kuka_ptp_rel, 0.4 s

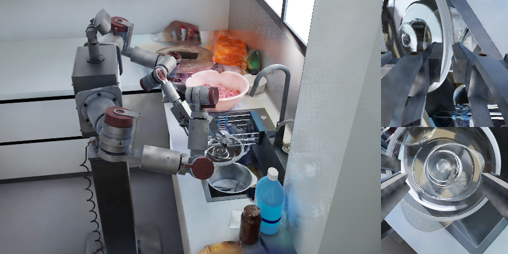R joints 165 -69 -115 -97 58 120 19, 415 -154 343, 35 31 -88, 70 -71 4, 82. L joints 14 96 -2 -95 -36 81 12, 369 -58 289, 47 -42 -77, -58 51 -63, 11. Camera 110 -1551 1405, 11 82 -56, 99 -14 0

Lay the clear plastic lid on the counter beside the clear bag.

R: PTP_REL {A1 -1.33, A2 -2.88, A3 2.83, A4 1.32, A5 -4.44, A6 1.56, A7 -3.05}
L: PTP_REL {A1 -0.82, A2 -0.57, A3 0.81, A4 -0.26, A5 -0.62, A6 -0.77, A7 -0.68}
L: GRIP(0.0)
